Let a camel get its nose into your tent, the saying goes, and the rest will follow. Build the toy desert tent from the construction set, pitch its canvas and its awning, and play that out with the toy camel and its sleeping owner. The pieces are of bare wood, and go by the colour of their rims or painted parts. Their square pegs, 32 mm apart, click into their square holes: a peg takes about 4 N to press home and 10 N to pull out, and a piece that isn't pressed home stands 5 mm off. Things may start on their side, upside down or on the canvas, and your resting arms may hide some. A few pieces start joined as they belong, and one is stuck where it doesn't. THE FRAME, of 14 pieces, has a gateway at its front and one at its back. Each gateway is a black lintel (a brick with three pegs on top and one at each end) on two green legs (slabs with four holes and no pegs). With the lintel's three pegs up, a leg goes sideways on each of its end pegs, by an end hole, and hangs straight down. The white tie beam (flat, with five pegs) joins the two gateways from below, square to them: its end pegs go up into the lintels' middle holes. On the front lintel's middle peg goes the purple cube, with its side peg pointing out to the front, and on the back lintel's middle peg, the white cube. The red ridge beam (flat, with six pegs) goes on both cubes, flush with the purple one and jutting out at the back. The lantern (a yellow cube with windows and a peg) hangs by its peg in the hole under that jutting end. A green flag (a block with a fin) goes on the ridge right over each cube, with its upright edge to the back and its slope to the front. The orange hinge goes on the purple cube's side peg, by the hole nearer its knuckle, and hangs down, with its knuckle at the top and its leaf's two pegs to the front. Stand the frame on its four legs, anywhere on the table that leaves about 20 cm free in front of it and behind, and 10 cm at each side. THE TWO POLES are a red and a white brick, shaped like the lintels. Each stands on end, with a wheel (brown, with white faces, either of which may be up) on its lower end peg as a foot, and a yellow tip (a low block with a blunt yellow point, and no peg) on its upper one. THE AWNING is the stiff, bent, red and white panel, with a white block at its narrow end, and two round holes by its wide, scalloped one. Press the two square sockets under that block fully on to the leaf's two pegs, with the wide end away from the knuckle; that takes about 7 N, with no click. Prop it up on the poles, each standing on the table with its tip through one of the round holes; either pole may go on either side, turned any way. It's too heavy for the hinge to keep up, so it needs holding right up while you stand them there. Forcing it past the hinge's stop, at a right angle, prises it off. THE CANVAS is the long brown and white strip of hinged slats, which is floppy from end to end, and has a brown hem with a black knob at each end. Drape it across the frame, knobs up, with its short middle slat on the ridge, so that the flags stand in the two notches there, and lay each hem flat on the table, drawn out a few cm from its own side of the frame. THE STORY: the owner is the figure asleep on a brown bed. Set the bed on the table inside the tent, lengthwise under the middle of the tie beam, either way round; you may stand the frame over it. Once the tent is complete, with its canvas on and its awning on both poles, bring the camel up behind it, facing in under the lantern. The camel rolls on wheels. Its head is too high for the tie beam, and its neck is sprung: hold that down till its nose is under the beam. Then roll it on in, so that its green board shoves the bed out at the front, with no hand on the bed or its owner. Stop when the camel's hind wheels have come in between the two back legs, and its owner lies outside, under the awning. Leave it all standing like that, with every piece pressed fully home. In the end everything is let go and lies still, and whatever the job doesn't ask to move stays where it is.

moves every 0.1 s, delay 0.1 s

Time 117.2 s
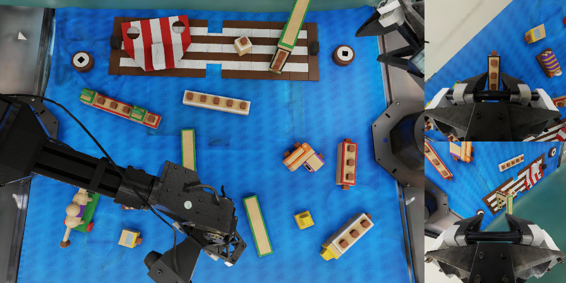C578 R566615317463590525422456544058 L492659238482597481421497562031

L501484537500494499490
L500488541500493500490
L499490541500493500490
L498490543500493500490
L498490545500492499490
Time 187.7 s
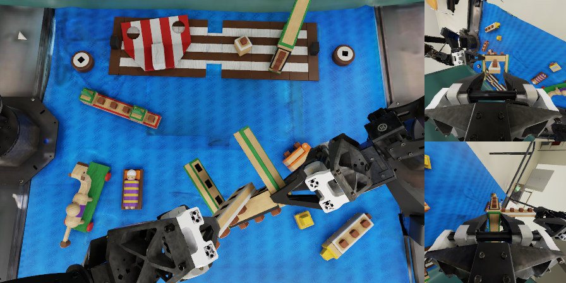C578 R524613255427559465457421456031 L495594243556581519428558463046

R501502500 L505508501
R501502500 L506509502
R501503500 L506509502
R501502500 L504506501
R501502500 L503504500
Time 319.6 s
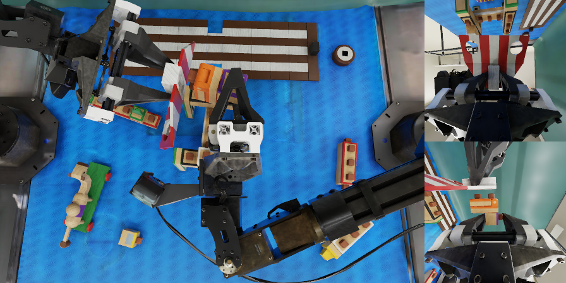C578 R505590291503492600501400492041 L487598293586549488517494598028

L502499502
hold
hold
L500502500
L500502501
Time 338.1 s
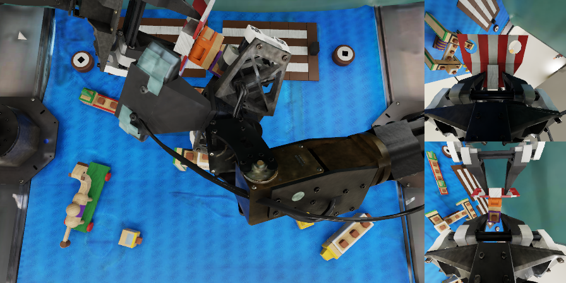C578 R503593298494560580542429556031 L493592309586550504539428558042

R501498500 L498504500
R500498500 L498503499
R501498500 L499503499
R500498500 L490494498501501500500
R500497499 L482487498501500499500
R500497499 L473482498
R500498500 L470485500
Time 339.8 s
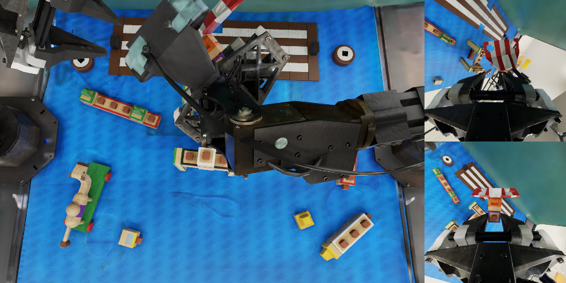C578 R502603302497576565572457554031 L463594308573568509558432545043

R501506505493509508490 L470531502505502517500
R500507506492510508490 L469532502505502517500
R500508506491512509490 L466534502506503520500
R500505505493510507490 L472530501505502517500
R500507506492511507490 L475530501504502516500
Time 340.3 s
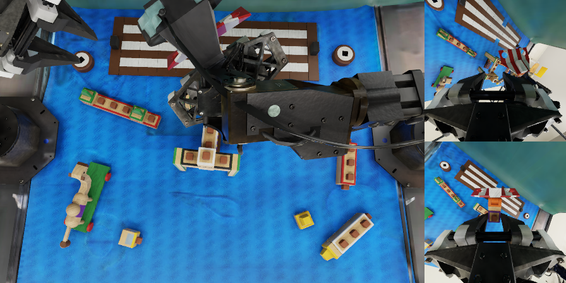C578 R502607304498583556585472544031 L450603309557581515572442539043

R500510505491513508490 L475533500503502516500
R499512506490516509490 L480535500502501513500
R499513508489517509490 L487535500501501509500
R500514507489517509490 L493526500500501506500
R499516506489517508490 L495518500500501505500
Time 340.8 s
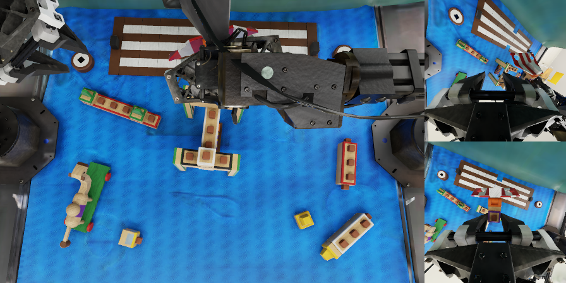C578 R502612306498589545596489526031 L445611309549586517578449536043

R499514506490517507490 L495513500500501505500
R499514506490517507490 L496511500500501504500
R499516505490517506490 L496511500500501504500
R499517504490516505490 L496512500500501505500
R498520499493511503490 L496513500499501505500
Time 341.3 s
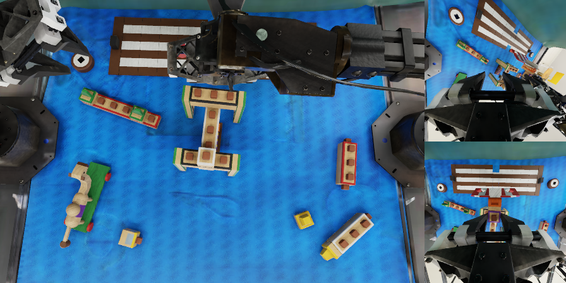C578 R502617309497595532600503499031 L444612309549586517578449536043

R498523495495507501490 L496514500499501506500
R497524491497502499490 L497514500499501506500
R497523490 L497515500499501506500
R498520491 L496515500499500506500
R498515490 L496514500499500506500
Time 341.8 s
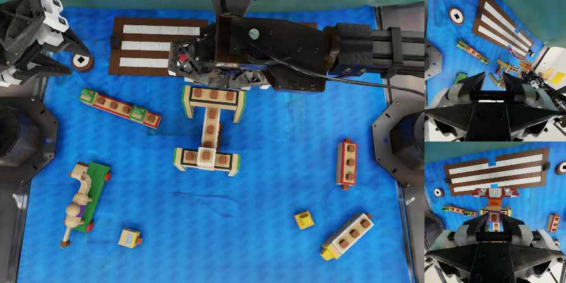C578 R501625308497596527599506488031 L445613309548586516579449536043

R498514491500498497490 L496513500500500505500
R498514493500498497490 L496513500500501505500
R499514494500498497490 L496513500499501505500
R499514495500498496490 L496512500499501505500
R498514495500498496490 L496512500499500505500
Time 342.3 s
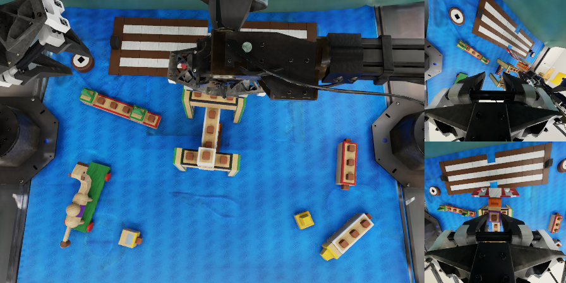C578 R501628307499596527599504488031 L445613308548586516579450535043

R499512495500498497490 L495512500500500505500
R499508495 L495512500500500505500
R499506495 L495512500500500505500
R499505495 L496512500499501505500
R499505495 L496512500499501505500
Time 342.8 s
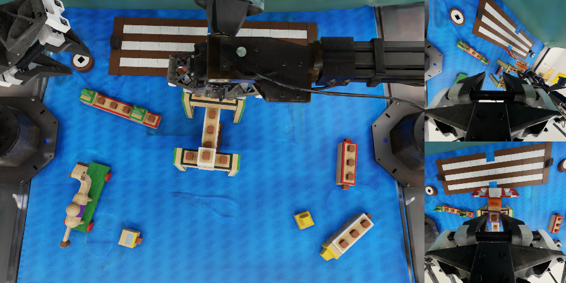C578 R501630307500596527599503488031 L445613309548586516579450536043

R499505495 L496512500499500505500
R499505495 L495512500499500505500
R499504495 L495512500499500505500
R499505495 L495512500499500505500
R499505495 L496512501499500505500
R499505495 L496512501500500505500
R499503497 L496512500500500505500
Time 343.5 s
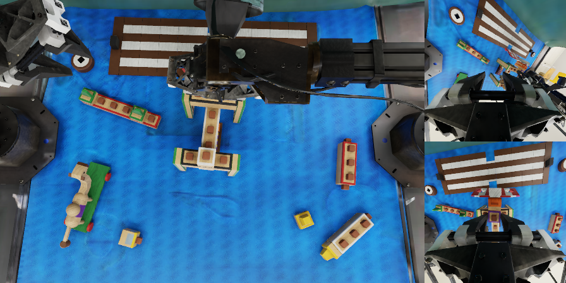C578 R501631306501596527599502489031 L445613308548586516579450535043

R499502498 L495512500499500505500
L496512500499500505500
L496512500499500505500
L496512500499501505500
L496512500499501505500
L495511500500500505500
L495511501500500505500
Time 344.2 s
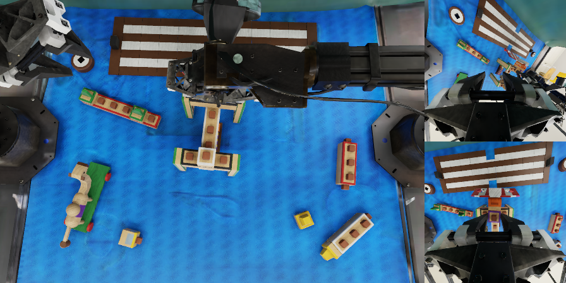C578 R500631306501596527599502489031 L445614308547587516579450535043

L495511501500500504500
L496511500499500504500
L496511500499501505500
L496511500499501505500
L496512500500501505500
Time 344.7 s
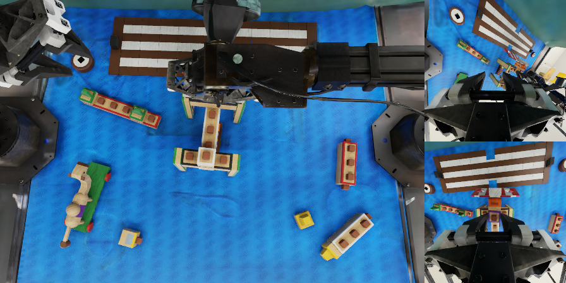C578 R500631306501596527599502490031 L445614308547587516579450535043

L496511501500500504500
L496511501500500504500
L495512501499500505500
L495512500499500505500
L496511500499500505500
L495512501500500505500
L495511501500500505500
L496511501500500504500
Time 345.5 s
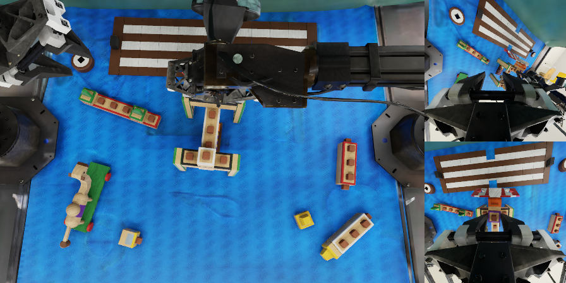C578 R500631306501596527599502490031 L445614309547587516579450535043

L496512500499500505500
L496512500499500504500
L495512500499500504500
L495512500499500505500
L495512501500500505500
L496511501500500505500
L496511500500500505500
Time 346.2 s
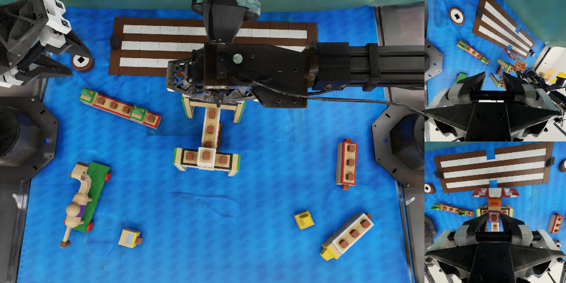C578 R500631306501596527599502490031 L445614309547587516579450535043

L495512500499500505500
L495511500499501504500
L496511500499501504500
L496511501499500505500
L495511501500500505500
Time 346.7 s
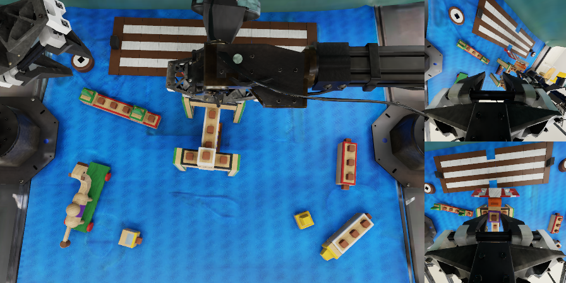C578 R500631306501596527599502490031 L445614308548587516579450535043

L495511500500500505500
L496511500500500505500
L496511501499500505500
L496511500499500504500
L496511500499500504500
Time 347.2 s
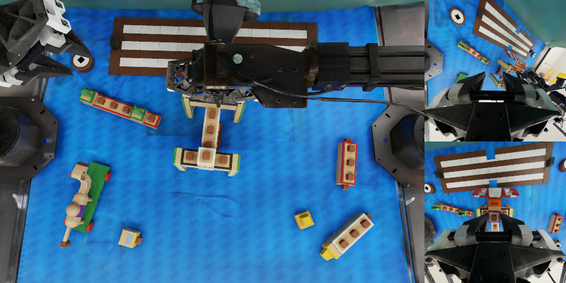C578 R500631306501596527599502490031 L445614308547587516579450535043

L496511500500501504500
L496511500500501504500
L496511500500501505500
L495512500500501505500
R499501498499500500490 L495511501500500505500
R498501496497500501490 L495511500499500505500
R498501496 L495511500499500505500
R499500498 L496511500499500505500
L496510500500501504500
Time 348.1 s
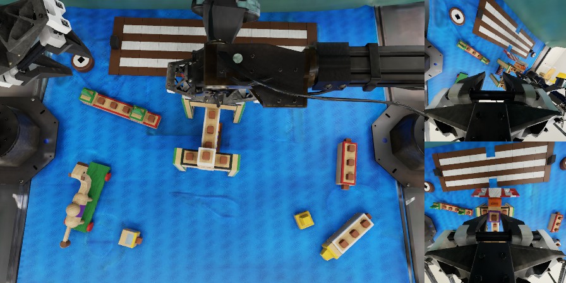C578 R500631305501597525599502490031 L445614309547587516579450535043

L496510500500500504500
L496511500499500504500
L496511500499500504500
L496511500499501504500
L496511500500501504500
L496511501500500505500
L495511501500500505500
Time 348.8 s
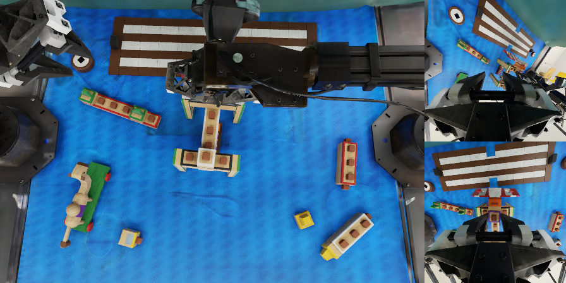C578 R500631304500597524599502490031 L445614309548587516579450535043

L496511500499500505500
L495511500499500504500
L496511500499500504500
L496511501500500504500
L496511501500500505500
R500501500 L495511500499500505500
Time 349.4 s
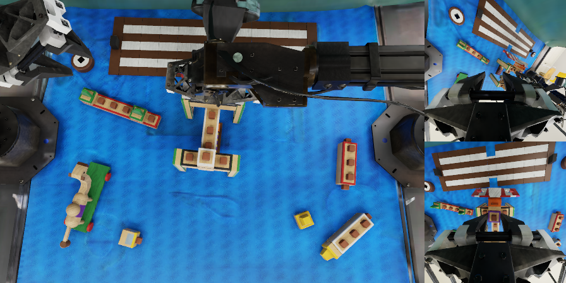C578 R500631304500597524599502490031 L445614309548587516579450535043

R500501499 L495511500499500505500
L495511500499500504500
L496510500500500504500
L496511500500500504500
L496511501500500504500
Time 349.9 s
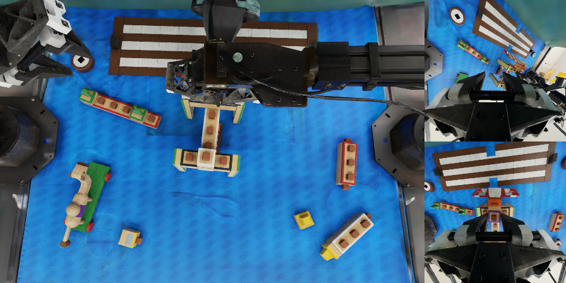C578 R500631304500597524599502490031 L445614309547587516579450535043

L496511500499501505500
L496511500499500505500
L495511500499500505500
L496510500500500504500
L496510500500500504500
L496511501500500504500
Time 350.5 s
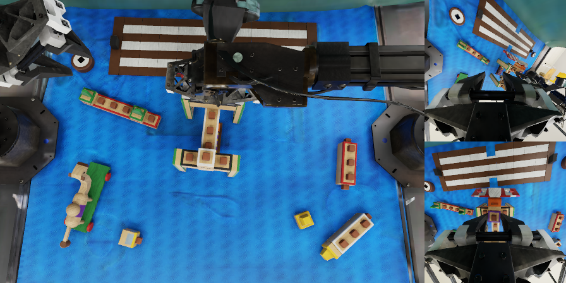C578 R500632304500597524599502490031 L445614309547587516579450535043

L496511500500501504500
L496511500499500505500
L495512500499500505500
L495511500499500505500
R499501499 L496511500499501505500
R500502499 L496511499499501504500
L496510500500500504500
L496511500500500504500
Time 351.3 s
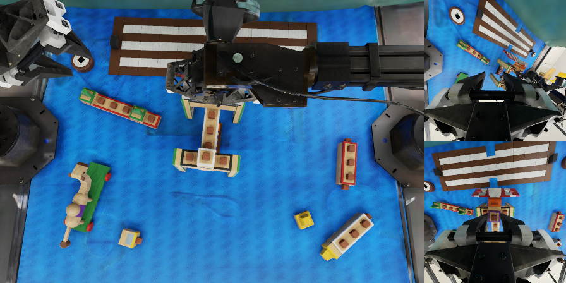C578 R500632304500597524599502490031 L445614308547587516579450535043

L496511501500500504500
L496511500499501505500
L495511500499500505500
L496511500499500505500
L496510500500500504500
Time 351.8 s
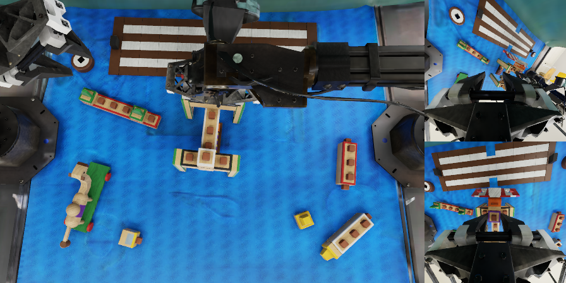C578 R500632304500597524599502490031 L445614308547587516579450535043

L496510500500500504500
L496510501500500504500
L496511501500500505500
L496511500499501505500
L496511500499501505500
L496510500499500504500
L496510500500500504500
L496510500500500504500
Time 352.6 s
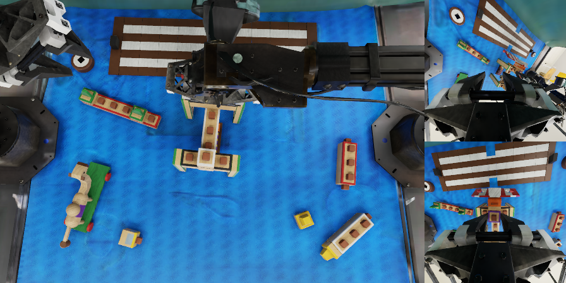C578 R500632304500597524599502490031 L445614308547587516579450535043

L496511501500500504500
L496511500499500504500
L496511500499501505500
R500503500 L496512500499501505500
R500505500500500499490 L496511500500501505500
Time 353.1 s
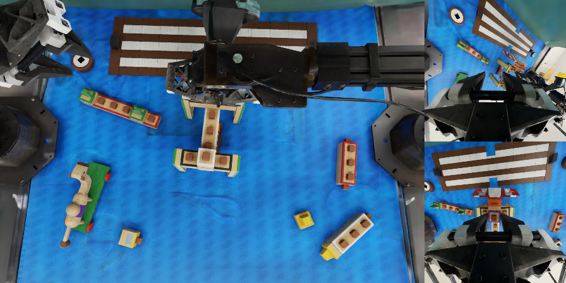C578 R500632304500597524599502490031 L445614308548587516579450535043

R500506500 L495511501500500505500
R500507501500500498490 L495511501500500504500
R500507501 L496510501499500504500
R500507501 L496511500499500505500
R500507501 L496511500500500505500
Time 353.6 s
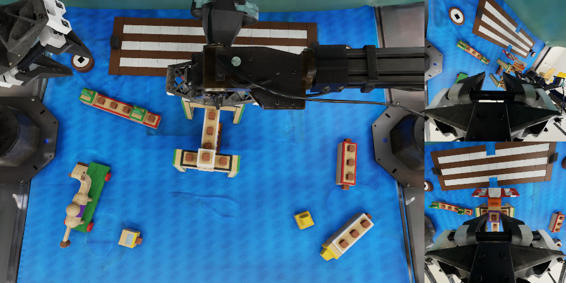C578 R500633304501597524599502490031 L445614308548587516579450535043

R500506502 L496510500500500504500
R500505502 L496510500500500504500
R501504502 L496511500499500504500
R501504502 L496511500499500504500
R500504502 L496511500499500505500
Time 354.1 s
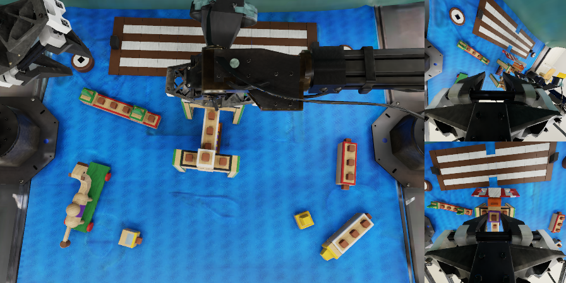C578 R500634304501597524600501490031 L445614309547587516579450536043

R500504502 L496511500500501505500
R500504502 L496511500500501505500
R500504502 L496510501500500504500
R500504502 L496510501500500504500
R500503502 L496511500499500505500
R500503502 L496511500499500504500
R500503502 L496510500500500504500
R500502502 L496511500499500505500
R500502502 L496511500499501505500
L496510500499501504500
R501501502 L496510500500501504500
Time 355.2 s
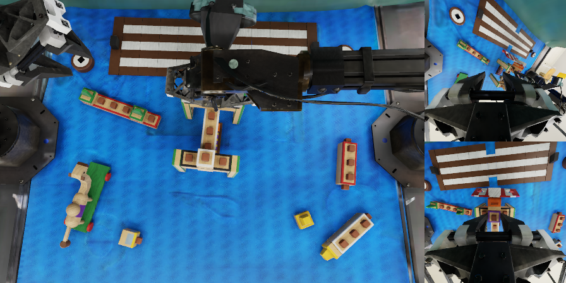C578 R500634304501597524600501490031 L445614308547587515579450535043

L496510501500500504500
R501501502 L496511501500500505500
R501501501 L496511501500500504500
R501502501 L496510501500500504500
R501501502 L495511501499500504500
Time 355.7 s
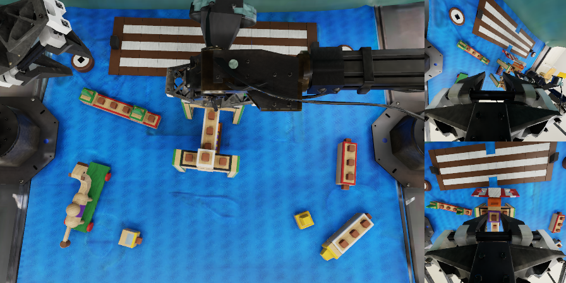C578 R500634304501597524600501490031 L445614308548587516579450535043

R501501502 L495511500499500505500
R501501502 L496512500499500505500
L496511500500500505500
R501504501 L496510500500500504500
R501508502500501499490 L495511500499500504500
R502510501500501498490 L496511500499500505500
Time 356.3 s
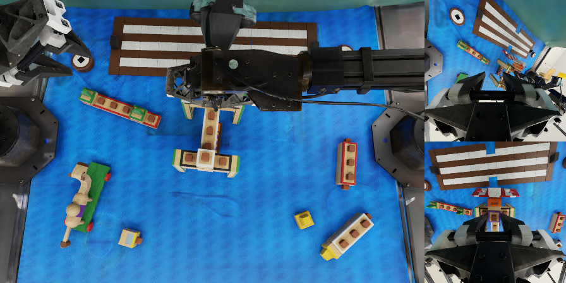C578 R500635304501597524600501490031 L445614309547587516579450535043

R503512500499501497490 L496511500499500504500
R504511500499501497490 L496510500500500504500
R504513500499501496490 L496511500500500505500
R503512499499501497490 L496511501500500504500
R504511499499500497490 L496511500500501504500
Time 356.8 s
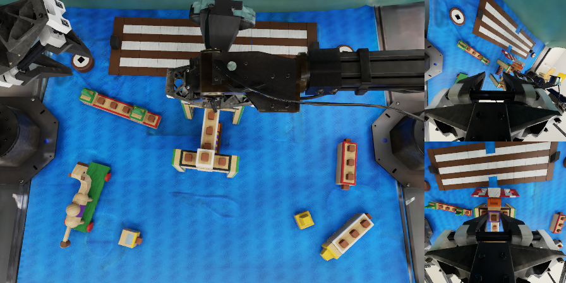C578 R500635304502597524600501490030 L445614309547587516579450536043

R504511500499501497490 L496510500499501504500
R504511500499501497490 L496511500499501505500
R502505500499500498490 L495511500499500505500
R500499501500500500490 L496511500500500505500
R501500500 L496510500500500504500
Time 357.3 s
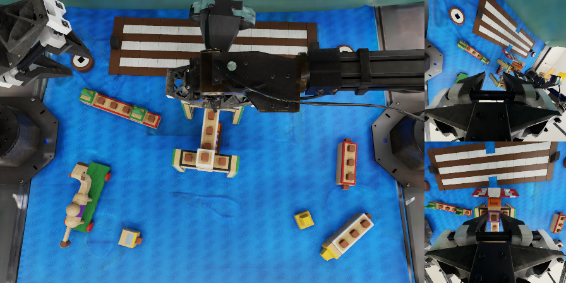C578 R500635304502597524600501490030 L445614309547587516579450535043

R501500501 L496510501500500504500
L496511500499500504500
L496511500499500504500
L496511500499500505500
L496510500500501504500
L495511500500501504500
L496510501500500505500
L496511501500500505500
L496511500499500505500
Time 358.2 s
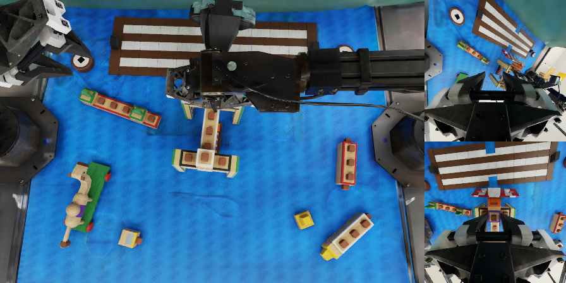C578 R500635304502597524600501490030 L445614309547587516579450535043

L496511500499500504500
L496511500499500504500
L496511500499500505500
L496511500499501505500
L496511500500501504500
L496511501500500504500
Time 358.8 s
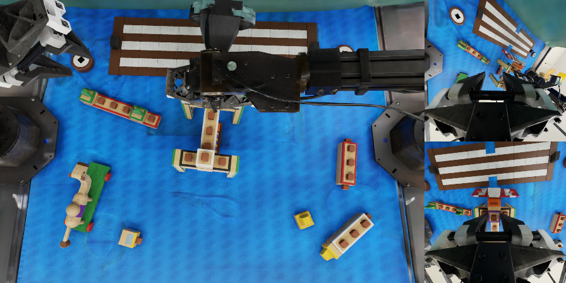C578 R500635304502597524600501490030 L445614308547587516579450535043

L496511501500500504500
L496511501499500505500
L496511500499500505500
R500501500500500500517 L499515493500507508514
R500501500500500500517 L503518485500514512514
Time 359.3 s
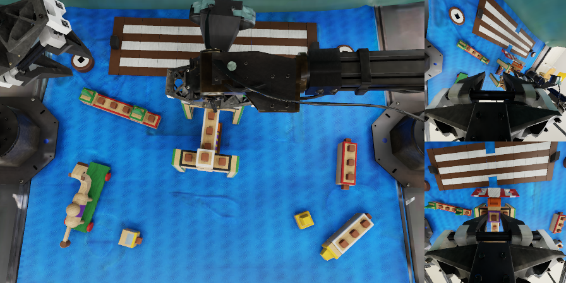C578 R500635304502597524600501490032 L445614308547587515580451534049

R499487498500501501513 L504520479500519514507
R498469495 L504518478500521514500
R502455494500500504500 L503515480501519512500
R505450491500498507500 L502513482501516511500
R507450490499498508500 L501511485500514510500
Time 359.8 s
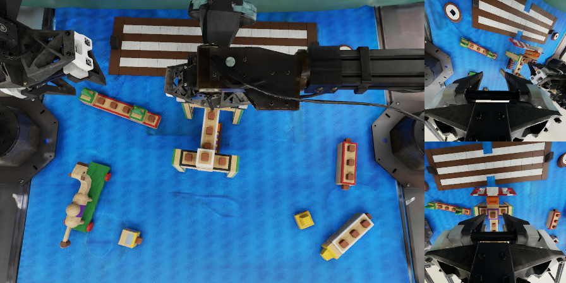C578 R501630302504597523599499489045 L447620299535593504593464510056

R518453490498497509500 L501511486501514509500
R527460490497497509500 L501511487501514509500
R534467491497497508500 L500511486501514509500
R537473490496496508500 L500511486500513509500
R538476489496496509500 L500511485500513509500
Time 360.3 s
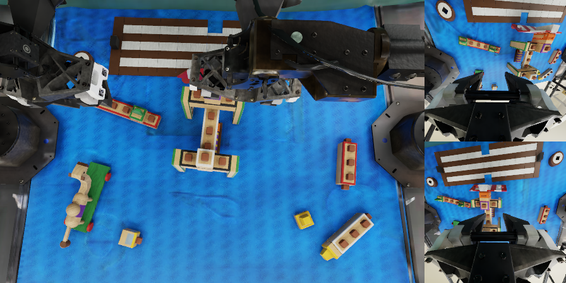C578 R512617298495598518599507492045 L449623292527596498596473491056

R539478489496496509500 L501511485501514509500
R527484493497497507500 L499508490501510507500
R527486493497497508500 L499508491501510507500
R532487492496497509500 L499509489501511509500
R538485492496497510500 L500511486501513510500
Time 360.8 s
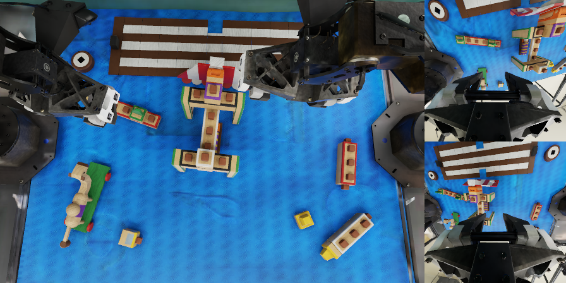C578 R527612294484598511598517495045 L450626287518598495595481475056

R526489495498498507500 L499508490500509507500
R526492495498499508500 L499508491501510507500
R531493494497498510500 L499509489501512508500
R535491492496498511500 L499510486501513509500
R536494493496498512500 L499511485501514509500
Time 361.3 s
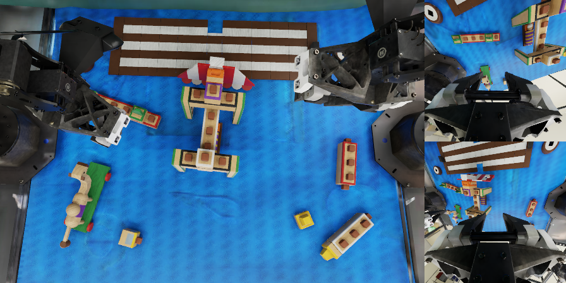C578 R541608291471596505596529496045 L451629281509599493591489459056

R537498493496498512500 L500510484501515510500
R532499494497499511500 L500509486501514509500
R528507495497499509500 L500510484500515510500
R525513495497499508500 L500512481500518511500
R516519498499499505500 L501513478500520512500
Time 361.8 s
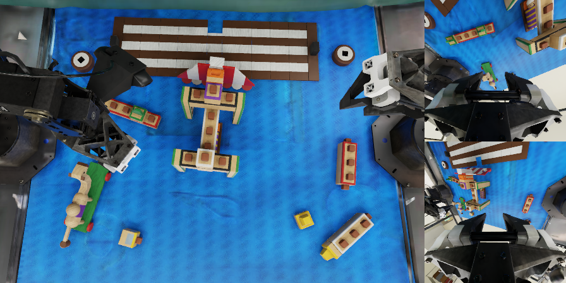C578 R556609287456590498590544495045 L453632274496600492580498440056

R507522500 L501513476500520511500
R500516501 L501513477500520511500
R499509501 L501513477500520511500
R498503501 L501513477500520512500
R498502501 L501512476500520511500
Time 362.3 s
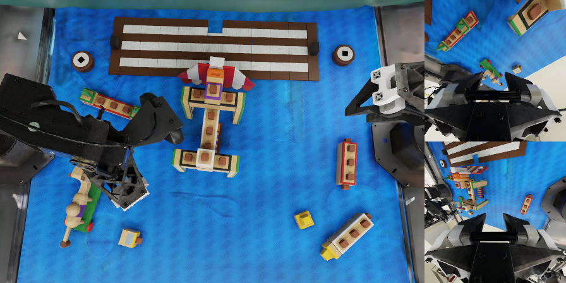C578 R558614287454589498589546495045 L455638262480598494557507418056

R498501501 L501512476500520511500
R498501501 L501512476499521511500
R498501501 L501512475499521511500
R498501501 L502512475498520510500
R498501501 L502512474498520510500
